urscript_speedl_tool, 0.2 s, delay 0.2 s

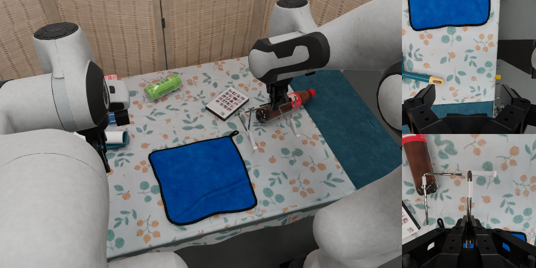R 220 753 715, 4 100 -2, 30 -3 -95, 4. L -223 655 464, 2 100 -2, 25 -3 -97, 85. Camera 954, 0 78 62, 100 0 0

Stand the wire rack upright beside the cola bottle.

speedl(in_tool([0.053, 0.042, 0.161, 0.01, 0.01, 0.01]), a=5) # right
rq_move(255) # right
speedl(in_tool([0.000, 0.000, 0.000, 0.00, 0.00, 0.00]), a=5) # left
rq_move(0) # left
